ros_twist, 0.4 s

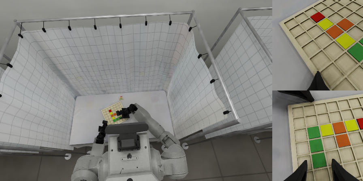R 412 100 47, -13 65 -75, 98 21 1, 36. L 358 239 19, 78 -13 -62, -24 -96 -11, 0. Camera 37 -30 1355, 44 -3 -90, -7 -100 0

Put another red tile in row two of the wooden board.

right_twist: {linear: {x: 0.024, y: -0.120, z: 0.006}, angular: {x: 0.12, y: 0.06, z: -0.66}}
right_gripper: {position: 0.044}
left_twist: {linear: {x: 0.000, y: 0.000, z: 0.000}, angular: {x: 0.00, y: 0.00, z: 0.00}}
left_gripper: {position: 0.000}
